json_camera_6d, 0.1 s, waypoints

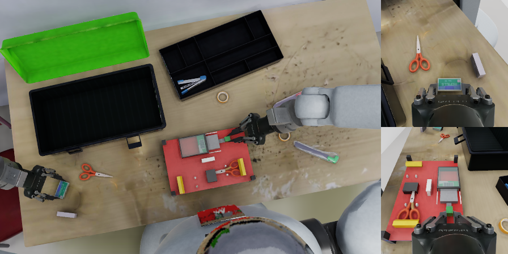R 116 34 1307, -66 27 69, -19 -96 19, 14. L -387 185 1319, 46 32 83, -31 93 -19, 50. Camera 1343, 0 -20 -98
{"right": {"position": [0.116, 0.034, 1.307], "rotation": [-0.722, 0.005, -0.692, -0.194, -0.961, 0.195], "gripper": 0.014}, "left": {"position": [-0.387, 0.185, 1.319], "rotation": [0.830, 0.169, -0.531, -0.311, 0.932, -0.189], "gripper": 0.050}}

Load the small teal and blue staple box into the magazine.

{"right": {"position": [0.119, 0.035, 1.310], "rotation": [-0.727, -0.007, -0.687, -0.182, -0.962, 0.202], "gripper": 0.000}, "left": {"position": [-0.387, 0.185, 1.319], "rotation": [0.831, 0.164, -0.532, -0.306, 0.933, -0.190], "gripper": 0.008}}
